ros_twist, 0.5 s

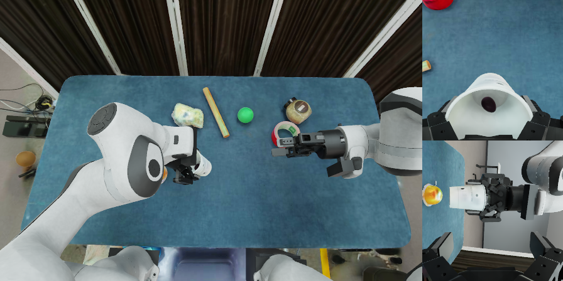R 346 -168 310, -9 99 -12, -7 11 99, 85. L 314 47 224, 1 -44 -90, -100 -6 1, 66. Camera 141 -8 871, 36 2 -93, 6 -100 0

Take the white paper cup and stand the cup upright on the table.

right_twist: {linear: {x: 0.009, y: -0.079, z: 0.018}, angular: {x: -0.51, y: -0.08, z: 0.03}}
right_gripper: {position: 0.085}
left_twist: {linear: {x: -0.003, y: 0.019, z: -0.125}, angular: {x: 0.56, y: 0.05, z: 0.00}}
left_gripper: {position: 0.066}
